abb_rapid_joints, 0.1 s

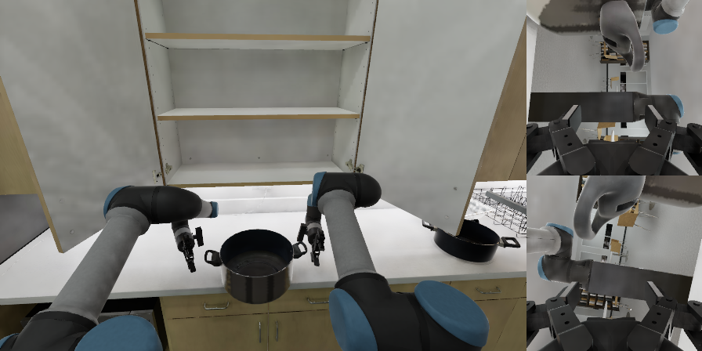R joints -191 -14 50 -38 -88 -100, 504 -241 106, -98 22 -3, 7 16 -98, 73. L joints -185 -13 44 -35 -114 90, 533 275 112, -94 -32 -6, -7 1 100, 72. Camera -293 102 784, 93 -13 -36, -14 -99 0
T_ROB_R: MoveAbsJ [-190.8,-14.1,49.8,-37.5,-88.1,-100.0], vmax, fine, tool0;
T_ROB_R: g_MoveTo 73.0;
T_ROB_L: MoveAbsJ [-185.3,-12.7,43.9,-35.2,-114.2,90.0], vmax, fine, tool0;
T_ROB_L: g_MoveTo 71.7;

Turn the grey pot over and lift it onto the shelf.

T_ROB_R: MoveAbsJ [-190.6,-8.5,36.9,-28.1,-82.2,-91.3], vmax, fine, tool0;
T_ROB_L: MoveAbsJ [-186.7,-6.3,31.7,-25.1,-115.5,90.7], vmax, fine, tool0;
T_ROB_L: g_MoveTo 71.6;
